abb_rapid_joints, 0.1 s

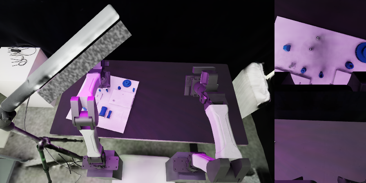R joints 1 73 73 -41 0 0, 343 -243 239, 75 2 -66, 2 -100 0, 73. L joints 2 114 91 -41 -1 -1, 443 266 81, 43 3 -90, 5 -100 -1, 36. Camera -105 27 998, 50 3 -87, 3 -100 -2
T_ROB_R: MoveAbsJ [0.9,73.2,72.6,-40.6,0.0,-0.1], vmax, fine, tool0;
T_ROB_R: g_MoveTo 73.3;
T_ROB_L: MoveAbsJ [1.8,114.3,90.7,-40.7,-1.0,-0.7], vmax, fine, tool0;
T_ROB_L: g_MoveTo 36.0;

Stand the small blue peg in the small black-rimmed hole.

T_ROB_L: MoveAbsJ [2.1,115.7,92.1,-40.7,-0.2,-0.2], vmax, fine, tool0;
T_ROB_L: g_MoveTo 36.6;
